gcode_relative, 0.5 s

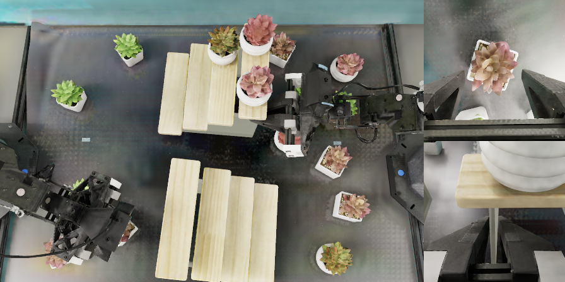R 97 -77 125, 7 92 -38, 100 -7 1, 7. L -112 195 75, -14 -34 -93, -93 38 0, 60. Camera -166 21 811, 29 -2 -96, 1 -100 2

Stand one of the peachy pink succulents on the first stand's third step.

T1 G91 G1 X0.0 Y0.0 Z0.0 A0.0 B0.0 C0.0 S0.0
T2 G91 G1 X-1.4 Y-2.8 Z-8.1 A0.0 B-0.3 C-0.3 S1.3
